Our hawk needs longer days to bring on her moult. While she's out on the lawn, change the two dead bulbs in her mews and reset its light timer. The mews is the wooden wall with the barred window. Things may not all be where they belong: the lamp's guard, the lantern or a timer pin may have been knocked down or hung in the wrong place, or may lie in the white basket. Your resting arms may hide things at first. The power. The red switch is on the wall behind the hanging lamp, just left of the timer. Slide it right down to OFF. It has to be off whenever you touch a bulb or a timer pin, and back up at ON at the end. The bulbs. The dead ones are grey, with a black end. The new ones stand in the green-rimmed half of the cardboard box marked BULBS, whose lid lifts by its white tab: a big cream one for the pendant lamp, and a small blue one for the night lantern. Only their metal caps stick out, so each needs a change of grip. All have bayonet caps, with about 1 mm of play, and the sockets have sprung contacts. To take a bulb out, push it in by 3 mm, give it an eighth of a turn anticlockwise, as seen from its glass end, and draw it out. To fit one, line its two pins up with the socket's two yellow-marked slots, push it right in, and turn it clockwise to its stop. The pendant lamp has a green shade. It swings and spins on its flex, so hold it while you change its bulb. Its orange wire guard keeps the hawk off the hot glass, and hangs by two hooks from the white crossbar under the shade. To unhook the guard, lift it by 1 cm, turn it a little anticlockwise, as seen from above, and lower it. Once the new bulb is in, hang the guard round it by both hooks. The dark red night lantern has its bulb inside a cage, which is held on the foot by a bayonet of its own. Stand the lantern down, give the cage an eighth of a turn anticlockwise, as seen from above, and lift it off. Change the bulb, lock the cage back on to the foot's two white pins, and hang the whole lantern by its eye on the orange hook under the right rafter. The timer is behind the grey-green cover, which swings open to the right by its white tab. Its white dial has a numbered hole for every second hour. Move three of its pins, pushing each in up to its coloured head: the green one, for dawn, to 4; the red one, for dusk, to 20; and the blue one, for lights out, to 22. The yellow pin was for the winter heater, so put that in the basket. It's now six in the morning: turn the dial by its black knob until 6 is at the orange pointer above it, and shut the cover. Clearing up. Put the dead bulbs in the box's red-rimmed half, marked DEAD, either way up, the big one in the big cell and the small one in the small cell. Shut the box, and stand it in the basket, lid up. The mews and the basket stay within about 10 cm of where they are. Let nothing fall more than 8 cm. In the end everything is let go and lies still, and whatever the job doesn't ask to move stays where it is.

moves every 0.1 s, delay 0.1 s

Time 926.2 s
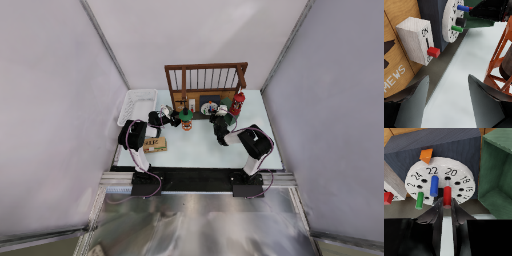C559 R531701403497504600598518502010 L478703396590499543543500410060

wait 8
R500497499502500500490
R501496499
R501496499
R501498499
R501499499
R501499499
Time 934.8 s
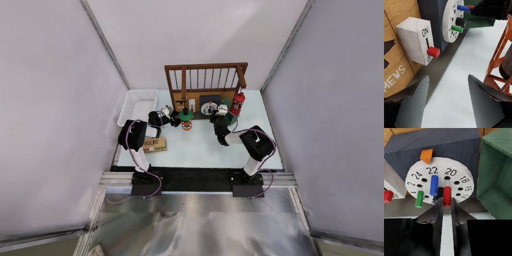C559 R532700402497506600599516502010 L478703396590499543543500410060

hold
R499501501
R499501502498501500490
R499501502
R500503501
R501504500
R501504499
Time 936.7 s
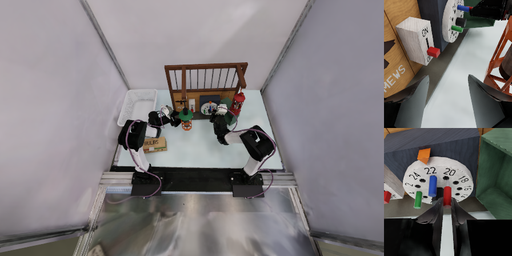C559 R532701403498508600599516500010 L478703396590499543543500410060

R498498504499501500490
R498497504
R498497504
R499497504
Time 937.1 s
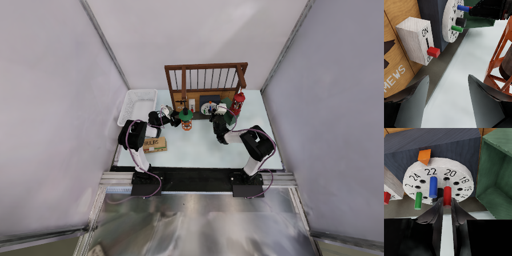C559 R532701404500510600599515499010 L478703396590499543543500410060

R498497504
R498497504
R497497503
R497497503
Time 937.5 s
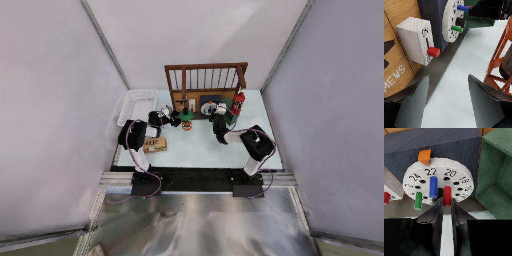C559 R532701404500510600599515498010 L478703396590499543543500410060

R497497503
R497497503
R497497503
R497497503
R497497503
R497497503
R497497503
R498498501
R498498499
R498498497500500501490
R499499495
R499499496
R500498497
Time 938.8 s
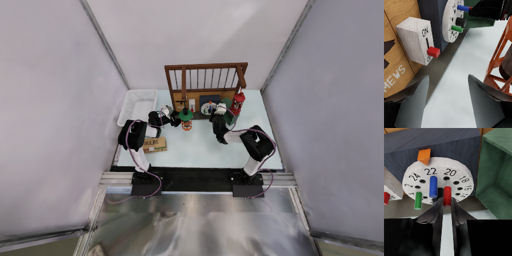C559 R532701404501511599599515497010 L478703396590499543543500410060

R500498497
R500497497
R500497497
R501497497
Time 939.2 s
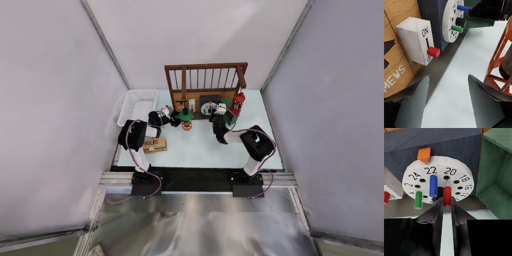C559 R531701403501511599599516498010 L478703396590499543543500410060

R502497498
R502497498
R502499498
R502501498
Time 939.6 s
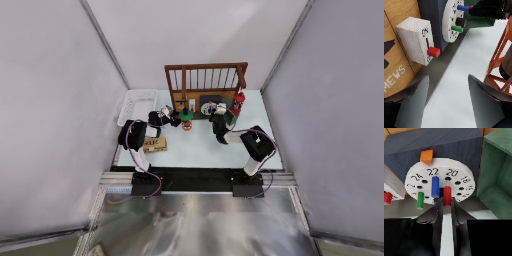C559 R531700403500510600599516498010 L478703396590499543543500410060

R502503498
R502504498
R502503499
R501502499
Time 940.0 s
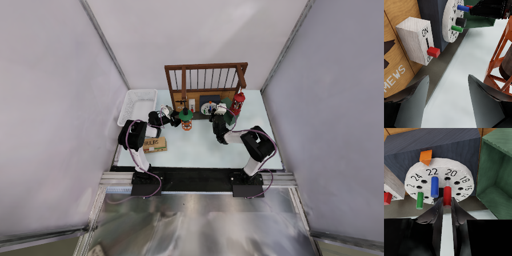C559 R531700403501510599599516498010 L478703396590499543543500410060

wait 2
R499499501
R498498503499500500490
R498498503
R498498503
R498498503
R498497503
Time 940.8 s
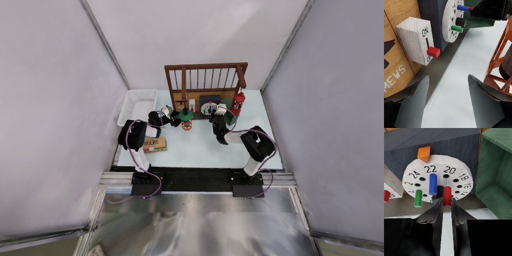C559 R532701403501511599599515497010 L478703396590499543543500410060

R498496503
R498495503
R498495503
R499496502
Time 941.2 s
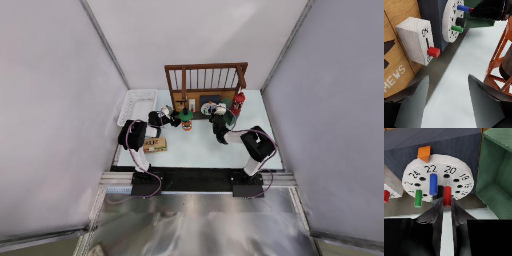C559 R531701403501512599599515497010 L478703396590499543543500410060

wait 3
R500500501
R500500502500501500490
R500500503
R500500503
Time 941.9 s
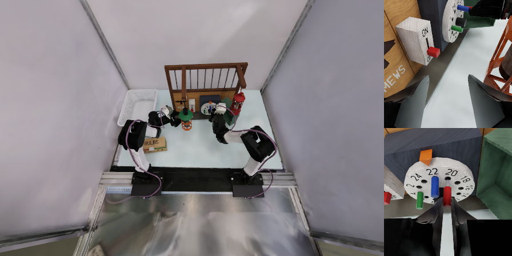C559 R531700403501511599599516497010 L478703396590499543543500410060

R501502503500502499490
R500503503
R500503504
R500503505
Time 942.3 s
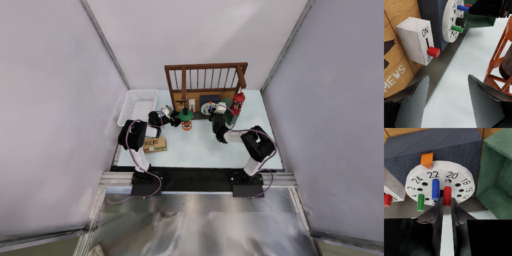C559 R531699404502511599599516497010 L478703396590499543543500410060

R500503505
R499503504
R499503504
R498503504
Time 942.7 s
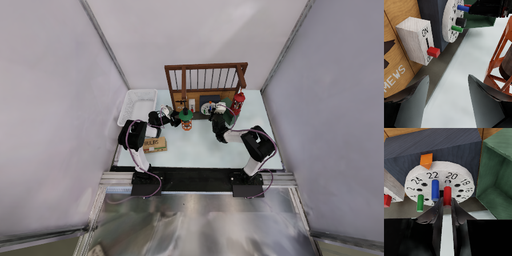C559 R531699404502512599599515496010 L478703396590499543543500410060

R499503504
R498503503
R499502502
R499502500
R499502500
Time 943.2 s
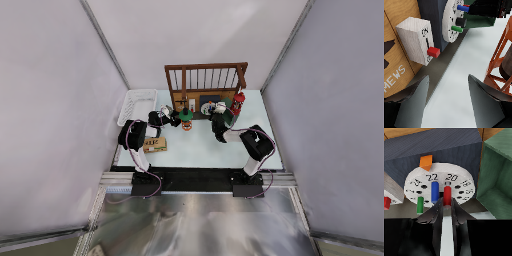C559 R531700405503511599599516495010 L478703396590499543543500410060

R499502499
R499502499
R499502499
R499502499
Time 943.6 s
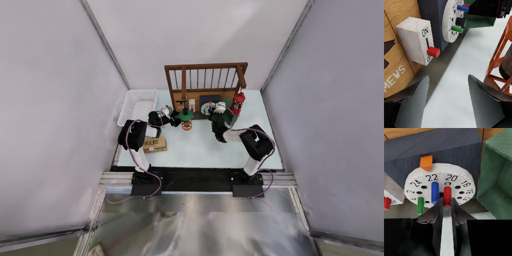C559 R531700405503511599599516495010 L478703396590499543543500410060

R500502499
R500502499
R501502499
R500502499
R500502502
R500501505
R500501506
R499501508
R499501510
R499501509500500500490
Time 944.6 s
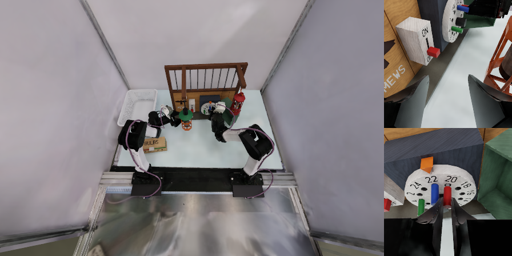C559 R531700407504510599599516495010 L478703396590499543543500410060

R499501507
R499501504
R499501504
R499501504
R499501504
R499501504
R499501504
R499501504
R499501504
R499501504
R499501504
R499501504
R499501504
R500501502
R500500501
R500500501500500500514
R500501501500500500507
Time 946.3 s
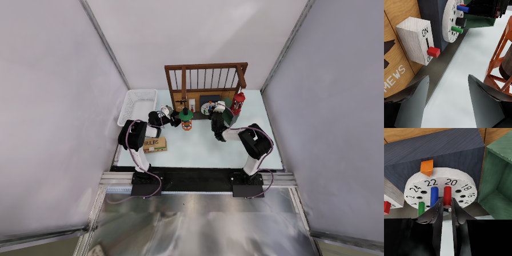C559 R531699407504510599599516495010 L478703396590499543543500410060

R500500501500500500506
hold
hold
hold
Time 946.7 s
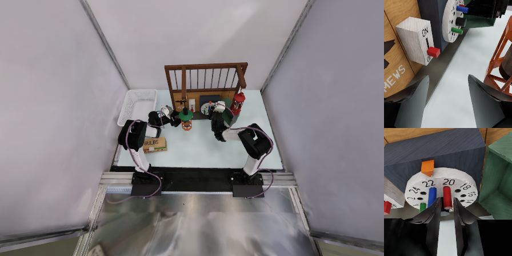C559 R530700407503510599599516495017 L478703396590499543543500410060

hold
R501501491
R501501482
R502502474
R504501467
R503500474502501491521
R502500484505501481521
R502506492506500472515
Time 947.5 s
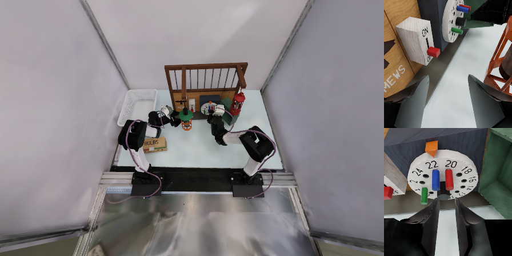C559 R529701401501510599599512498029 L478703396590499543543500410060

R503514494506500465500
R504519495505500462500
R503517494506500461500
R503513494506499461500
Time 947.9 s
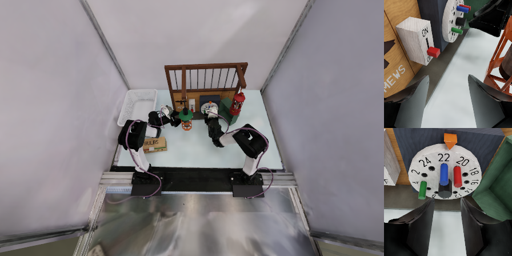C559 R527704401500505600598483501037 L478703396590499543543500410060

R502511495507499461500
R504505498505500471500
R505501501504501482500
R505495504503502491500
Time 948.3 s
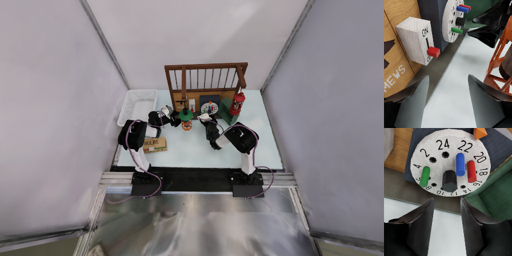C559 R526709401498501600587451502037 L478703396590499543543500410060

R504493507503502497500
R502496506
R501498504
R503499502
